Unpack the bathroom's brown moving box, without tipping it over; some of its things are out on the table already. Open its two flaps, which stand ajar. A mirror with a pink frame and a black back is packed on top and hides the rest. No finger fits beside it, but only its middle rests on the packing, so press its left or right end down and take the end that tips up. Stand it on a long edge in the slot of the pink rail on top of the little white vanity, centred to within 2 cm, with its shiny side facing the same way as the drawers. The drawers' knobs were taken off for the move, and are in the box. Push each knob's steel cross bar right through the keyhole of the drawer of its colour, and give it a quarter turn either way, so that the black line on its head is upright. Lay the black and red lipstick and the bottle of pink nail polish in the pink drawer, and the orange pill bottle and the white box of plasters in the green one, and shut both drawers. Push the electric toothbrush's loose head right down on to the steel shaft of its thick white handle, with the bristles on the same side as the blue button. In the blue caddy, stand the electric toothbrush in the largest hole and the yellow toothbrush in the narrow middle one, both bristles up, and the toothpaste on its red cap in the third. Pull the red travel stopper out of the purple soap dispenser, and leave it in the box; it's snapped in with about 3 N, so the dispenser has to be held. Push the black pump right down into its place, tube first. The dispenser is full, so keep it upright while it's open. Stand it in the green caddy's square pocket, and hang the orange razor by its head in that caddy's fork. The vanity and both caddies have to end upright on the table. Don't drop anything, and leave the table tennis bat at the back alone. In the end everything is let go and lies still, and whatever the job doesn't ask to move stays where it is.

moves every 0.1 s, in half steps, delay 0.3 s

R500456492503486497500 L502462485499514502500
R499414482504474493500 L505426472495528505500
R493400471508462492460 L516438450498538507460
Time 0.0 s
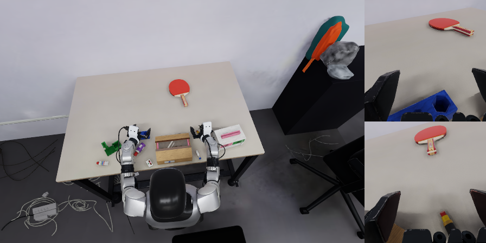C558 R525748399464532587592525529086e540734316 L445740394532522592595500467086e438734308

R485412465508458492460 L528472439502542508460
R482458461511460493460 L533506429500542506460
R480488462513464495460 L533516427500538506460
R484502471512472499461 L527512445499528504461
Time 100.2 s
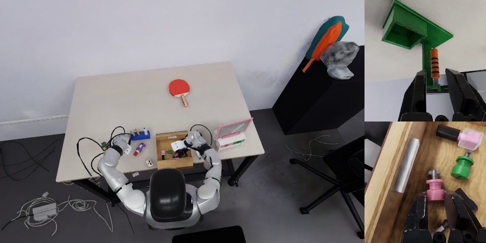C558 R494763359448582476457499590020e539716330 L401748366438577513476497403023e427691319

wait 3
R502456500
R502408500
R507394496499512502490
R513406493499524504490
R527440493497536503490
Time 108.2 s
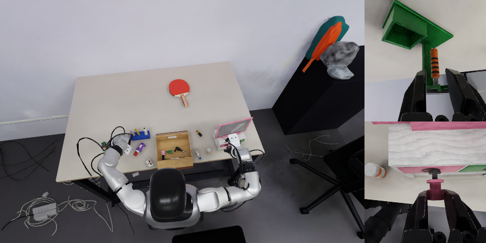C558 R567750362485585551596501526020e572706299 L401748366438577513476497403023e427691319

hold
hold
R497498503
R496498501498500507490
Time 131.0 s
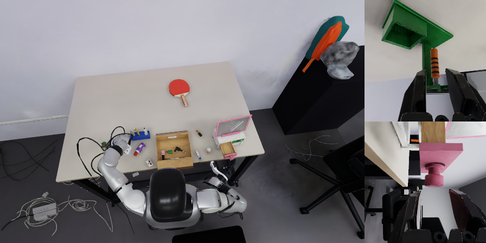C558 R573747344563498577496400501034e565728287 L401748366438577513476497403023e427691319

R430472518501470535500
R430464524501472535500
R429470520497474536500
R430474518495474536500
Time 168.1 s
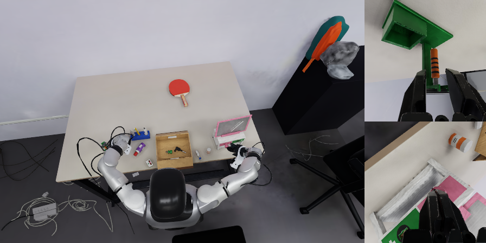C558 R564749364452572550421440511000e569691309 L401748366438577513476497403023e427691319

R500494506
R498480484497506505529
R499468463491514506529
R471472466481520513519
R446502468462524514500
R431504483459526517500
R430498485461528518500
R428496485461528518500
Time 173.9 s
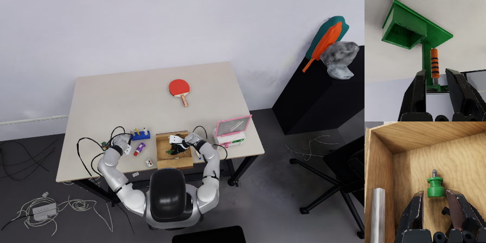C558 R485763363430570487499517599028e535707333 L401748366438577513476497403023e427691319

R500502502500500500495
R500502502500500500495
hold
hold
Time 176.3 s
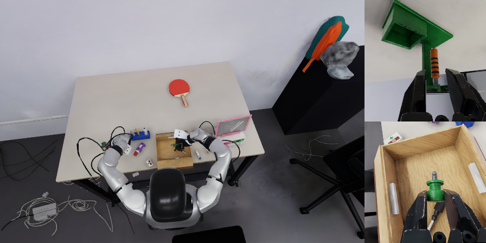C558 R496747368432573507513502599021e548693330 L401748366438577513476497403023e427691319

R547494515522516496490
R545492507521516493490
R557492506522520488490
R549492504518516489490e531500469
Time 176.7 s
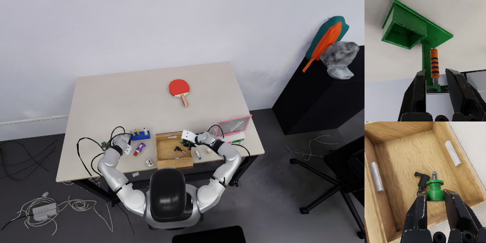C558 R505747370435573523523490597021e555691326 L401748366438577513476497403023e427691319

R547492498517516487490e530498465
R558482500521522484490
R545482499515516488490
R543484491513516486490
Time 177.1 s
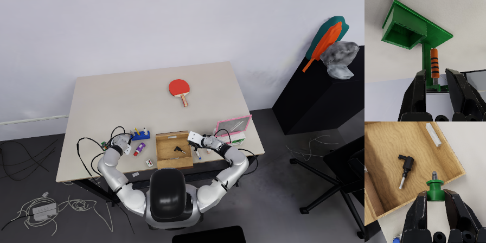C558 R515746371444573538533478592021e561689320 L401748366438577513476497403023e427691319

R555482488516522481490
R548486488512518484490
R547490482510518481490
R557484479511522479490
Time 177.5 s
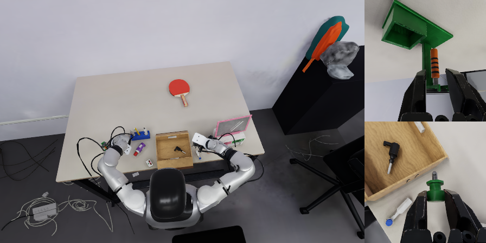C558 R527741371458572555544463582021e566687312 L401748366438577513476497403023e427691319

R549486481508518482490
R548490477507518480490
R559486479511524477490
R547488482510518481490
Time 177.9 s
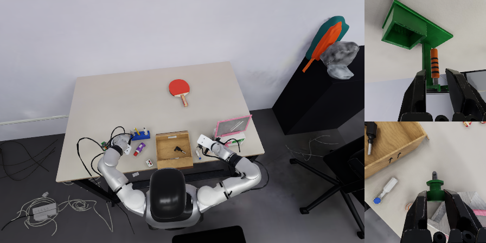C558 R536738368471572564549454574021e569686306 L401748366438577513476497403023e427691319

R547492482510518481490
R558490483515522478490
R572492483520526472490
R573498485521524470490
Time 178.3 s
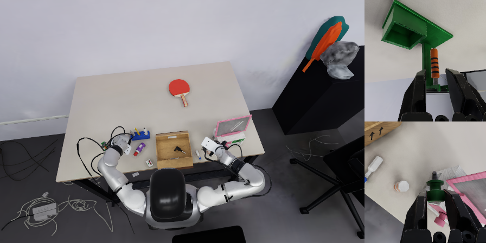C558 R545736365488570570552444565021e571685299 L401748366438577513476497403023e427691319

R571510488521522468490
R572514492522522465490
R569522497524520467490
R566526501527516468490
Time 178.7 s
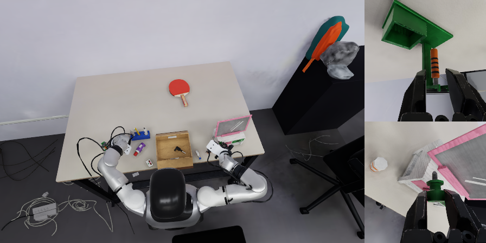C558 R559734362513560579550427547021e572686296 L401748366438577513476497403023e427691319

R568532507529516468490
R567532510529514468490
R541520508519510479490
R541516506520510480490
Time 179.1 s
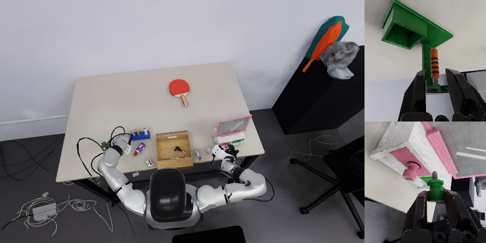C558 R571739361533543584539413529021e572688299 L401748366438577513476497403023e427691319

R540518502518510481490e497536521
R541526500515510480490e497542519
R529506507515506486490
R516498521516502490490
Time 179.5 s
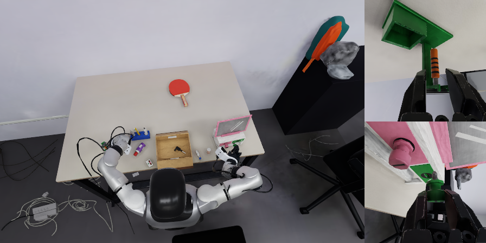C558 R578745362542529586528406518021e571692305 L401748366438577513476497403023e427691319

R515502517510502491490
R512508515508502492490
R513506511506504492490
R513508509504504493490
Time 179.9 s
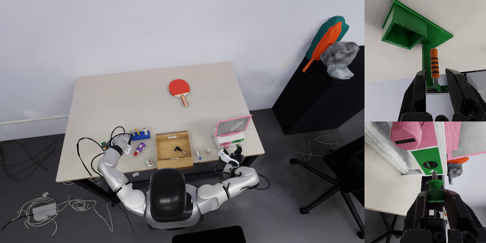C558 R582746363547519586522403510021e570697308 L401748366438577513476497403023e427691319

R515508509504506493490
R515510509504504493490
R512506505503504495490
R508502500
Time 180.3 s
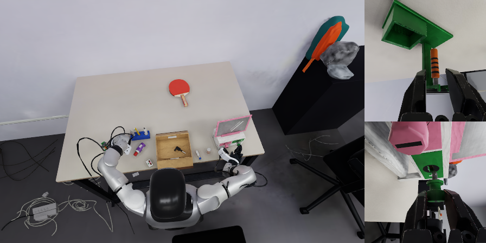C558 R583747366548514587518402506021e569700310 L401748366438577513476497403023e427691319

R505502497
R503504497
R503504497
R503504497
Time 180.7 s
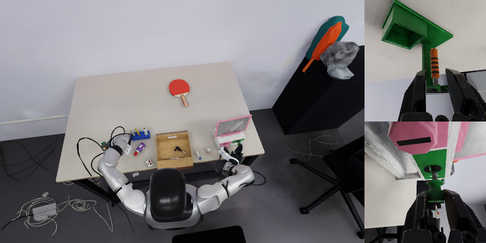C558 R585747367550511586516401503021e568702311 L401748366438577513476497403023e427691319

R501504498
hold
hold
hold
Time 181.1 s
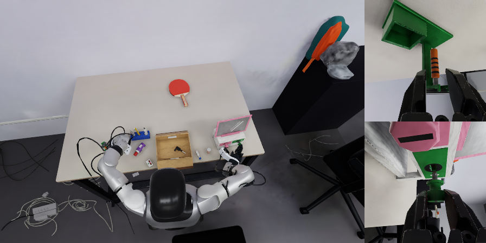C558 R585748367550511586516401504021e568702311 L401748366438577513476497403023e427691319

hold
R498500500
R499500502499500502490
R499500502499500504490
R497500505
R499498504499500504490
R499498504500500506490
R499498504
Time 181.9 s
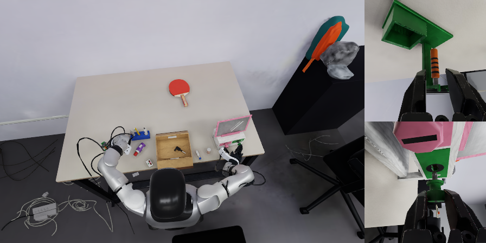C558 R585748367550512586517401504021e568703311 L401748366438577513476497403023e427691319

R499498504
R499496504
R499496504
R500498506
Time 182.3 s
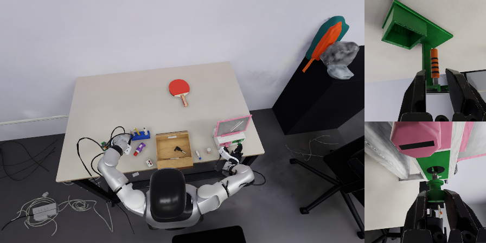C558 R585748368550514586519402505021e568702311 L401748366438577513476497403023e427691319

R500498506
R498498507
R498498507
R498498507
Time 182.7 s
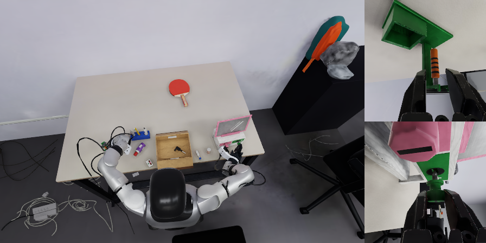C558 R584748368550514586520402505021e568702312 L401748366438577513476497403023e427691319

R500498506
R498498509
R496498509
R497498511
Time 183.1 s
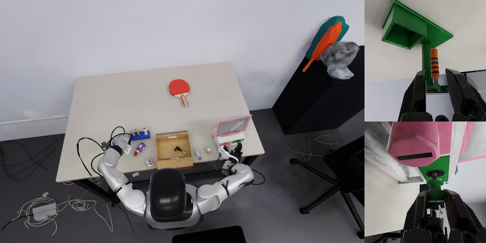C558 R584748369550514586519402505021e568702312 L401748366438577513476497403023e427691319

R496498509
R496498509
R498498509
R497498511
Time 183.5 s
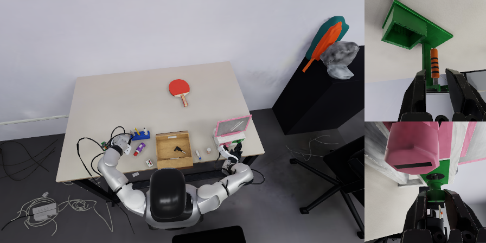C558 R584748370550514586519402505021e567703313 L401748366438577513476497403023e427691319

R497498511
R498498507
R499498504
R497498505
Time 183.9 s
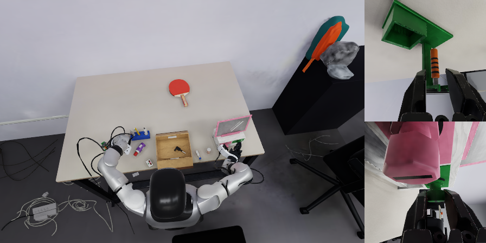C558 R584748371550514586519402505021e567703313 L401748366438577513476497403023e427691319

R497498505
R499498504
R500500500
hold
R500500498
R499498496
hold
R500500498497500513490
R501500498494500524490
R500502498492500533490
R496504499492500535490
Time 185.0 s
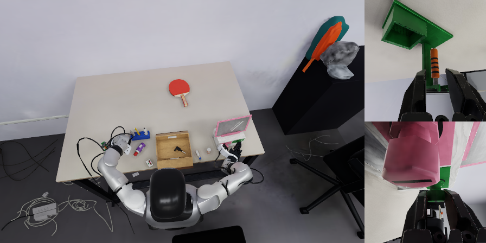C558 R584748371550515585521402505021e567702313 L401748366438577513476497403023e427691319

R496504501492500535490
R496502501491500537490
R498502499491498537490
R496504499491498537490
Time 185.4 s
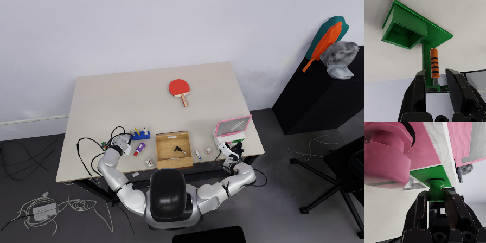C558 R584749372545529584540409510021e569698310 L401748366438577513476497403023e427691319

R496504499493500537490
R496502499491500537490
R498502500491500537490
R498502500491500535490
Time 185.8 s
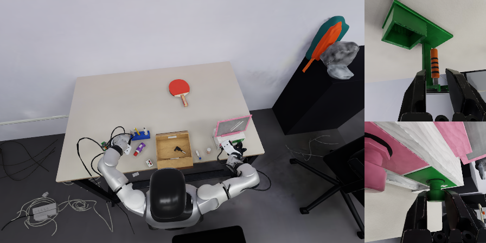C558 R584749372537543582559420515021e571695306 L401748366438577513476497403023e427691319

R498502500492500535490
R498502499491500535490
R498502499491500537490
R498502499491500537490
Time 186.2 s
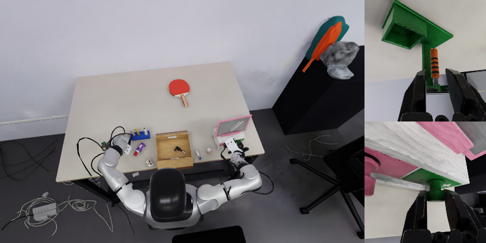C558 R584750372527554580574436519021e571693304 L401748366438577513476497403023e427691319

R498502500493500537490
R498502500491500537490
R498500499491500537490
R498502499491500535490
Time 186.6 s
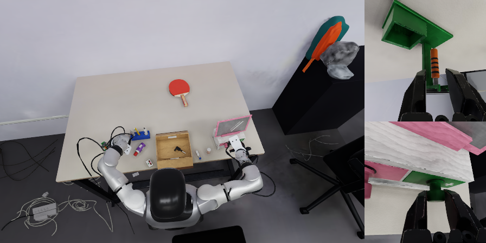C558 R583750372514563576586454522021e572692302 L401748366438577513476497403023e427691319

R498502499492500535490
R500500500492502535490
R498500500491502537490
R500500500491502537490
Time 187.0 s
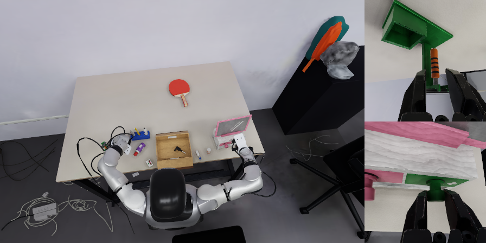C558 R583750371500569573594475524021e572692303 L401748366438577513476497403023e427691319

R500500500491500537490
R500500500493500537490
R500500498493502537490
R500500498491502535490
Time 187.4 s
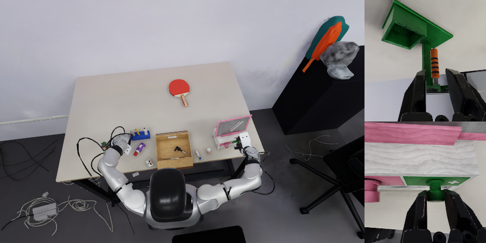C558 R583750371486571569597495524021e571694305 L401748366438577513476497403023e427691319

R505500480494502524490
R512500460497502511490e514506467
R509502448e520494449
R512498449
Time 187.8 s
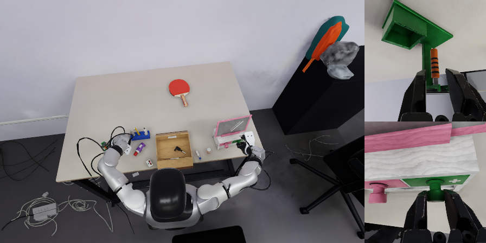C558 R582751371471570566596516524021e570697308 L401748366438577513476497403023e427691319

R507500469
R507500471
R508500467
R509502463
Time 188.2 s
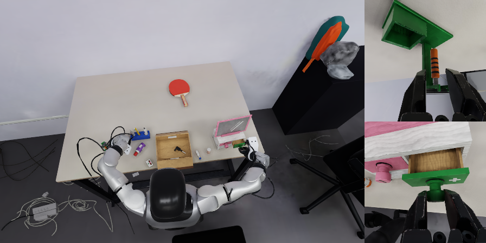C558 R584751363469569566595520523021e572697302 L401748366438577513476497403023e427691319

R506502476
R505502480
R507502478
R508502475
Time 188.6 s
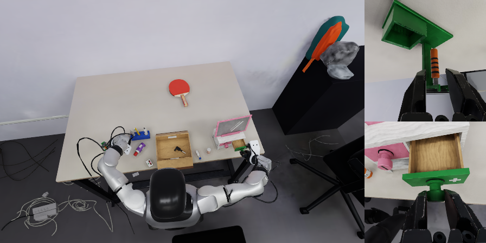C558 R585751358469569566595520524021e573695299 L401748366438577513476497403023e427691319

R508502475
R508502475
R508502475
R507502480
